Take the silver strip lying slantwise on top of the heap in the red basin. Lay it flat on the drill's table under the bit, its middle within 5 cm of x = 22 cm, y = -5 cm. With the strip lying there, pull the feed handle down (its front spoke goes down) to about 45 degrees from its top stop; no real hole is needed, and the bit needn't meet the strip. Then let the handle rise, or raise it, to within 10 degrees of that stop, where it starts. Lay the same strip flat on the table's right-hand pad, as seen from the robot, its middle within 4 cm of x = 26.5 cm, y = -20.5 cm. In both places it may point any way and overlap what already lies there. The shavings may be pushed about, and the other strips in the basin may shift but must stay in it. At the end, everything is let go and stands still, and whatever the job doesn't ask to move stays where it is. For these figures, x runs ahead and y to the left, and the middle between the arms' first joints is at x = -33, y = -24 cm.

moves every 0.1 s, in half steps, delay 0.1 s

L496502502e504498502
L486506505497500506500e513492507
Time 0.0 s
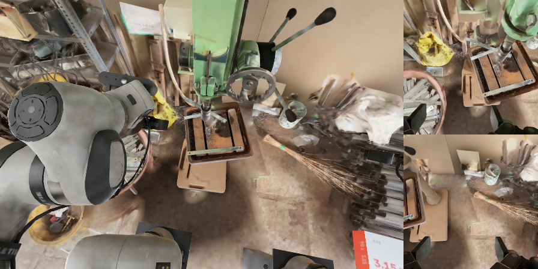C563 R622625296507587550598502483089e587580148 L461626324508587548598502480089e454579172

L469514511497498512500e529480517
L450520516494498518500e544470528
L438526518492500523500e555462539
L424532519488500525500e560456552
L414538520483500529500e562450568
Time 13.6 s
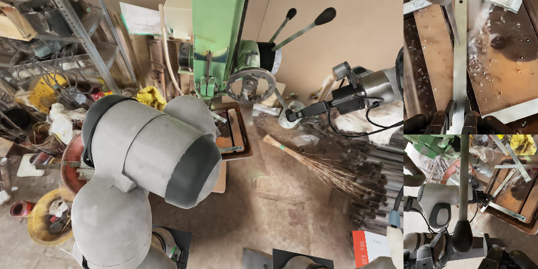C563 R572632330423564499556569546060e610553218 L501724346506596529598500478020e482569278

R490510501 L502504502
R494506501
R498502502
hold
hold
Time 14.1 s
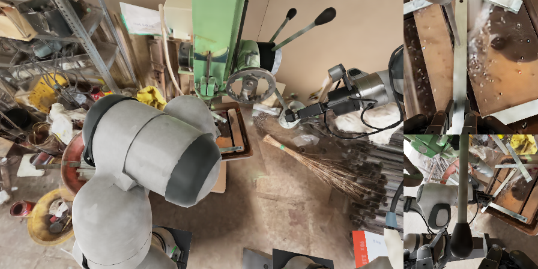C563 R569634330423564499556568546060e609553218 L502725346506595529598500479020e482569279

R500500502500500500460 L500500500500498500517
R500500502500500500460 L500498500500498500517
R500502502500500500460 L500498500500500500517
R500502500500500500460 L500498500500500500508
R500500500500500500461
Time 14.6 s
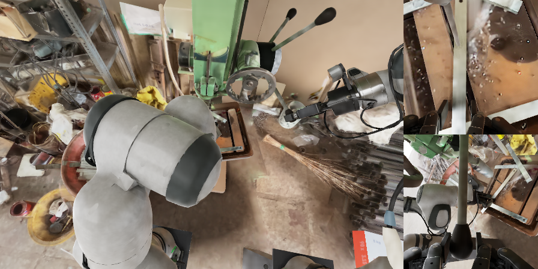C563 R569634330423564499556569546035e609553218 L502725346506595529598500479036e482569279

R502502502502500500469
R501518506510500499468
R503532512520500498468 L500500500
R504550522530502497490
R503558528537502495490
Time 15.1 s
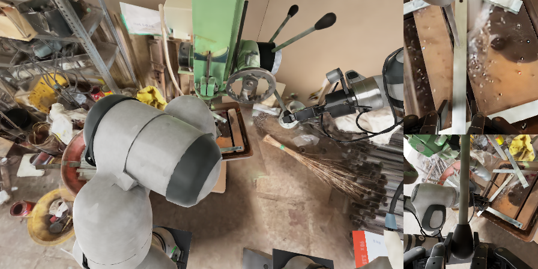C563 R569639332423564505556563553032e609553218 L502725346506595529598500479036e482569279

R505562537539500495490 L500502500
R505558539537500495490
R506554543536500497490
R506554547536502497490 L500504500
R506546547534502497490
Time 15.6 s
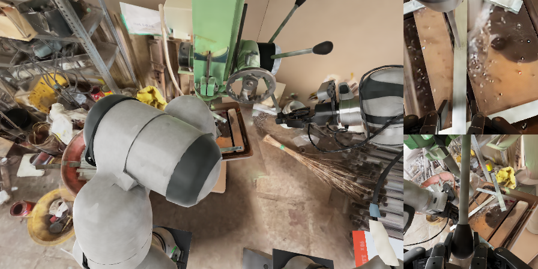C563 R570652340425562524558542570032e608553220 L502725346506595529598500479036e482569279

R506538543528502497490
R505528533522502498490
R503522528516502497490
R504518524514502497490
R504516520512502497490 L500502500
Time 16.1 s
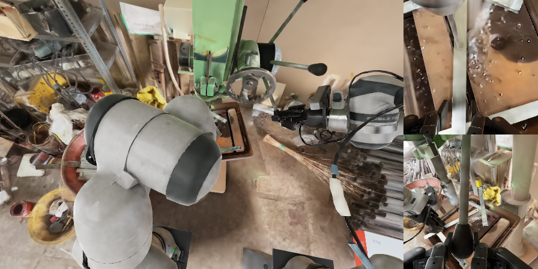C563 R571660350427555540559521578032e598553230 L502725346506595529598500479036e482570279

R503514516510502499490
R503510512
R503510512506500501490
R503510512506500499490 L500502500
R503512514508502499490
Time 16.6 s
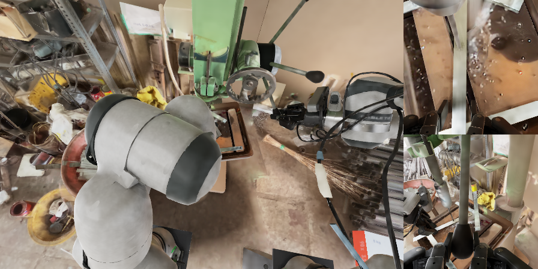C563 R571663354427552544559514579032e594555234 L502726346506595529598500479036e482570280

R503510512
R501508506
R502504502
R502504500
R502504500
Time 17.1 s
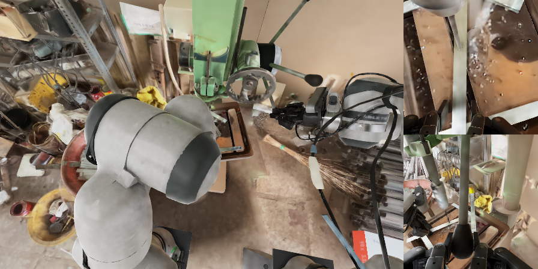C563 R572663356428551546559511580032e592555235 L502726346506595529598500479036e482570280

R502504500
R502504500
R502504500
R502504500
R502504500
R502504500
R502504500
R502504500
R502504500
R501496488492500501490
R498490474482500500490
R498476456472500501490
R497466445466500503490
R497458445464500503490
R497456449464500503490
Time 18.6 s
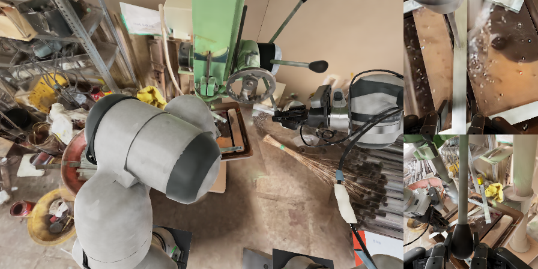C563 R571658347426558535559530575032e601553227 L502726346506595529598500479036e482570280

R496454453464500503490
R498450456464498503490
R497446462464498503490
R497446466464498503490
R498450474470500501490
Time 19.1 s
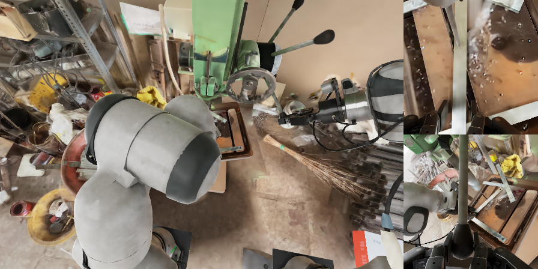C563 R570645335424564514557555560032e609553218 L502726346506595529598500479036e482570280

R500456480474500502490
R499466486482500500490
R501474492486498501490
R500490498
R502496500
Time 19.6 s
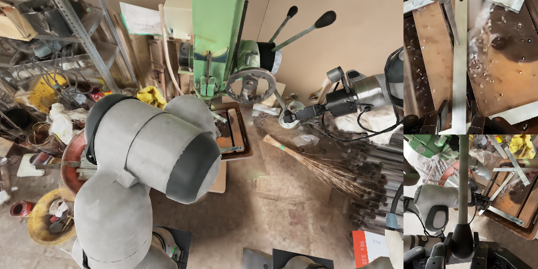C563 R569636331423564501556567549032e609552218 L502726346506595529598500479036e482570280

hold
hold
hold
R502500502502500500538 L500500500500500500464
R502500502502500500538 L500498500500500500464
R502500502502500500538 L500498498500500500467
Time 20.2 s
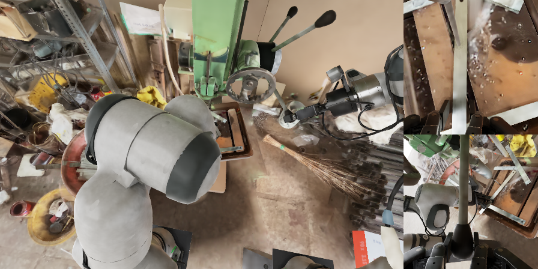C563 R569636331423564500556567548032e609552218 L502726347506595530598500479033e482570280

R498500498500500500531 L498494496498500500477
R496500496498500500522 L496494498498500500480
R496500496498500500513 L496494498500500500480
L498488500502500500480
L498482500
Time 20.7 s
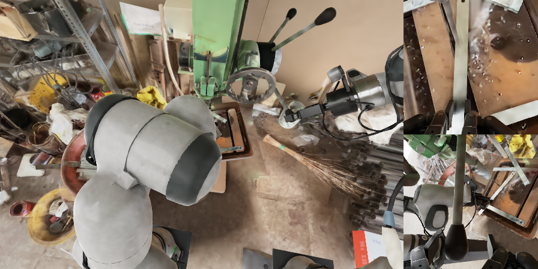C563 R570636331423564501557567549070e609552218 L502725346506595529598500479020e482569279

L500480502504500498490
L500486500
L498492500
L498494502
L500494502
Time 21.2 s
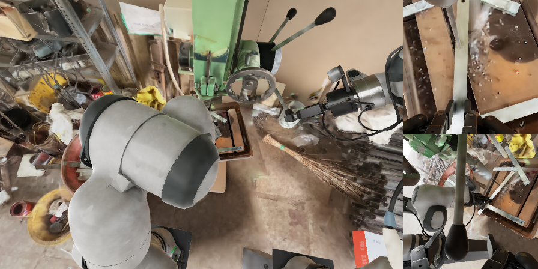C563 R570636331423564501557567549070e609552218 L502724346507595531598500479020e481568278

L500494504
L500494504
L500494502
hold
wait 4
R506494501500500500519 L512500497
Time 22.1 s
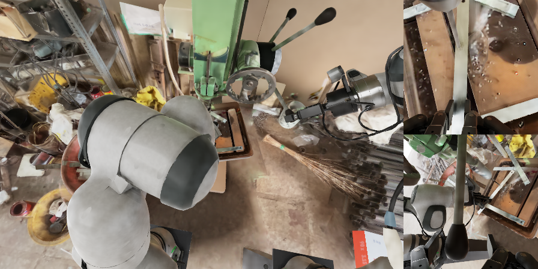C563 R570636331423564501557567549070e609552218 L502723346507595531598500479020e481568277

R510490501500500500519 L526500496
R518482502500500500517 L547498494500496500490
R522480500500500500508 L555498493500490500490
R526478500 L563498494500486502490
R528478499 L563498494500484502490
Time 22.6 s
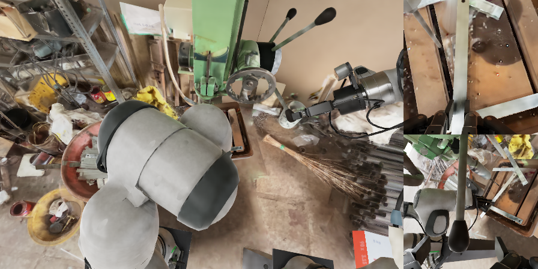C563 R573632331423564501557567549089e610553217 L511722344506595531599499483020e490569272

R528478501 L564496502500484502490
R526478500 L564498504502484502490
R526476500 L555502517502486502490
R528476501 L556504523500488502490
R528476501 L555504533498490500490
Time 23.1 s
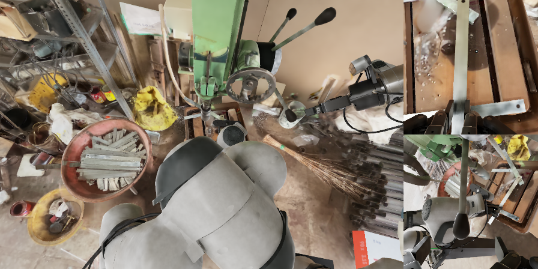C563 R580627331423564501557567549089e611553216 L528721345501595532600500496020e509574257

R528478501 L553506537500490502490
R524480500 L549508535500490502490
R522484502 L544508528500492502490
R516488501 L534504523
R514492503 L522504520502496502490
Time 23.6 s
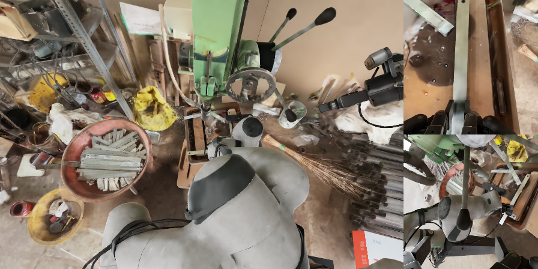C563 R587621330423564501557567549089e612553216 L542722352499595530600500504020e519582253

R512492503 L521506516500494502490
R512492503 L521506514
R508494501 L515504513
R508496501 L509502511502498500490
R506498503 L505504507
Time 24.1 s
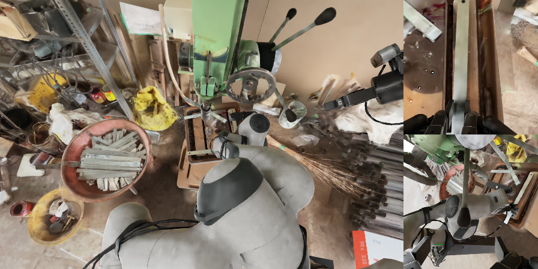C563 R589619330423564501557567548089e611553217 L547723355498595530600500507020e521586253

R506498503 L504510504
R506498503 L504514504
R506496503 L504514504
R506496503 L501512506
L500508504
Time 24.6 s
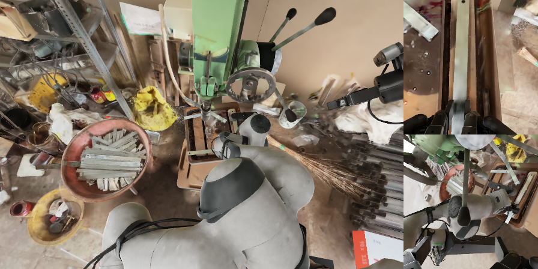C563 R590618330423564501557567548089e611553217 L548725356498595530600500507020e522588254

L500504504
L500504502
L500504502
L500504502
L500504502
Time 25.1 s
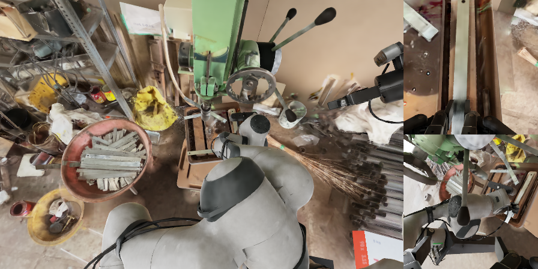C563 R591618331423564501557567548089e611553217 L548725356498595530600500507020e522588254

hold
hold
hold
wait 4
L500502500500498502540
L500502500500498502540
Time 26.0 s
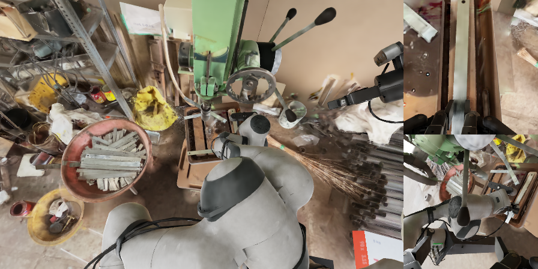C563 R591618331423564501557567549089e611553217 L548725356498595531600500507020e523588254

L500502498500500502540
L494500495498500500540
L493486489498500500540
L502472482500500500540
L507452470500500500533
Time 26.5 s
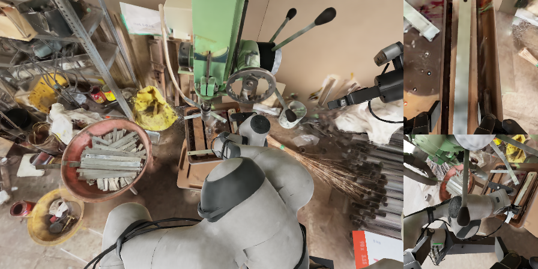C563 R591618331423564501557567549089e611553217 L547725356497595531600500508061e522588253

L503444462500500500524
L501450468500500500515
L496460476500500500506
L499482490
L500492496
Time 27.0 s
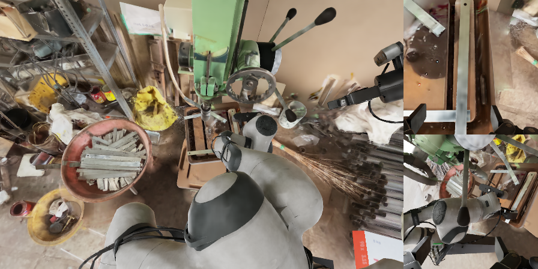C563 R591618331423564501557567549089e611553217 L548715349498595531600500508089e518580245

hold
hold
hold
hold
hold
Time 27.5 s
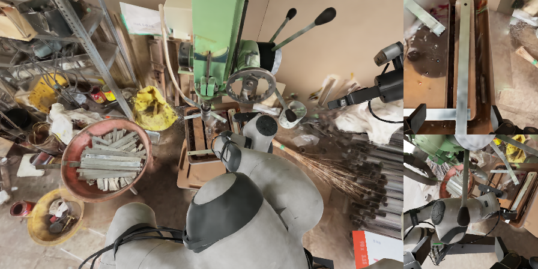C563 R591618331423564501557567549089e611553217 L548714349498595531600500508089e518579245

hold
hold
hold
hold
hold
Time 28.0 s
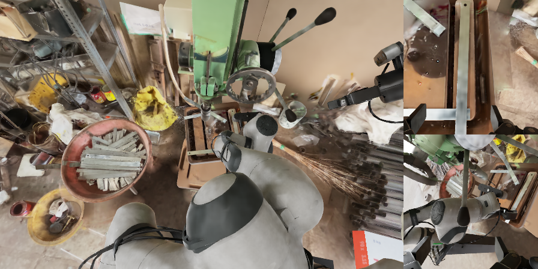C563 R591618331423564501557567549089e611553217 L548714349498595531600500508089e518579245

hold
hold
hold
hold
hold
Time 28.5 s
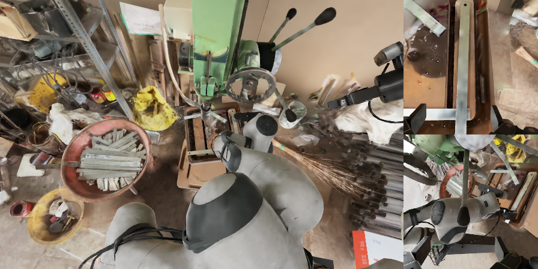C563 R591618331423564501557567549089e611553217 L548714349498595531600500508089e518579245

done
